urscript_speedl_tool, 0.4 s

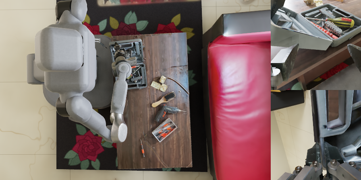R -177 1854 292, -22 75 63, 7 66 -75, 9. L -263 1877 238, 78 41 -47, -51 0 -86, 72. Camera 1992, -3 100 0, 100 3 0

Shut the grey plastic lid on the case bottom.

speedl(in_tool([-0.011, 0.006, -0.079, 0.47, -0.02, -0.07]), a=5) # right
rq_move(255) # right
speedl(in_tool([0.000, 0.000, 0.000, 0.00, 0.00, 0.00]), a=5) # left
rq_move(49) # left
